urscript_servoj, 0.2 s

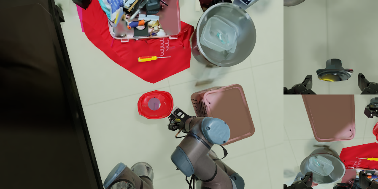R joints 45 -127 110 -95 -71 -42, 371 -283 413, 49 -4 -87, 3 100 -3, 87. L joints 37 -87 128 -123 -101 -55, 285 -63 53, -22 0 -98, -1 100 0, 87. Camera 521 153 654, -6 -7 -100, -20 -98 8
servoj([0.7914, -2.2194, 1.9246, -1.6648, -1.2368, -0.7257]) # right
rq_move(1) # right
servoj([0.6422, -1.5233, 2.2270, -2.1399, -1.7621, -0.9600]) # left
rq_move(1) # left

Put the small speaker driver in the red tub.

servoj([0.6319, -1.4774, 2.2729, -2.2338, -1.7647, -0.9769]) # left
rq_move(0) # left
